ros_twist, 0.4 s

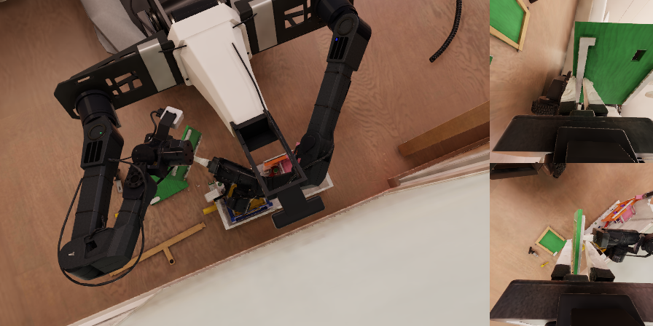R 64 -184 374, -17 36 -92, 72 69 13, 21. L 88 -160 235, -72 -68 -12, -1 -17 99, 11. Camera 328 -115 1494, -13 6 -99, 42 91 0

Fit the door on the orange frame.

right_twist: {linear: {x: 0.000, y: 0.004, z: -0.011}, angular: {x: 0.00, y: 0.00, z: 0.00}}
right_gripper: {position: 0.019}
left_twist: {linear: {x: 0.000, y: 0.000, z: 0.000}, angular: {x: 0.00, y: 0.00, z: 0.00}}
left_gripper: {position: 0.000}
